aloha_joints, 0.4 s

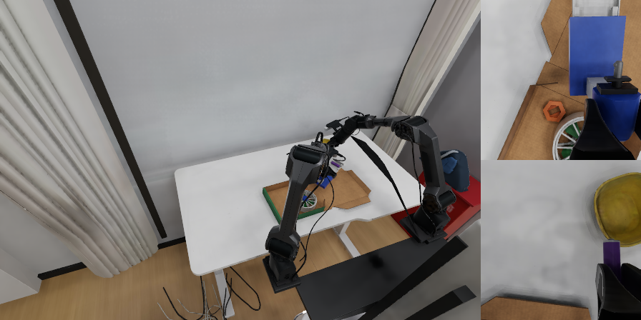R joints 8 127 -92 -5 35 0, 510 -219 110, 39 1 -92, 23 -97 9, 13. L joints -45 113 -73 -9 31 25, 311 -28 148, 19 -37 -91, -88 -47 0, 34. Camera -323 530 961, 70 -20 -69, -28 -96 -1
[-0.779, 1.967, -1.278, -0.159, 0.539, 0.432, 0.34, 0.133, 2.221, -1.609, -0.092, 0.616, -0.002, 0.13]

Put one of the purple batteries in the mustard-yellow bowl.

[-0.779, 1.967, -1.278, -0.159, 0.539, 0.432, 0.20, 0.020, 2.627, -2.271, 0.024, 0.923, -0.031, 0.00]
